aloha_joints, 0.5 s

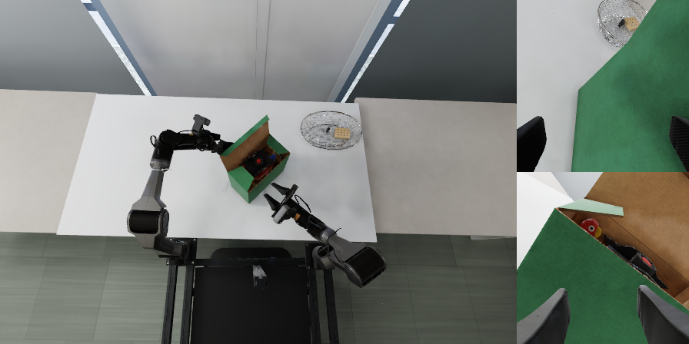R joints 36 77 -9 -19 -58 -30, 234 -68 196, 64 76 -12, 63 -44 64, 52. L joints -4 99 -84 -57 65 43, 403 120 276, 32 -75 -58, -58 -64 51, 97. Camera 0 0 1108, 32 -2 -95, 3 -100 3
[-0.063, 1.719, -1.458, -0.988, 1.128, 0.751, 0.97, 0.620, 1.346, -0.163, -0.330, -1.011, -0.532, 0.52]

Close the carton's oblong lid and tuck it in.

[-0.070, 1.721, -1.474, -0.983, 1.156, 0.738, 0.98, 0.623, 1.360, -0.168, -0.307, -1.035, -0.540, 0.53]
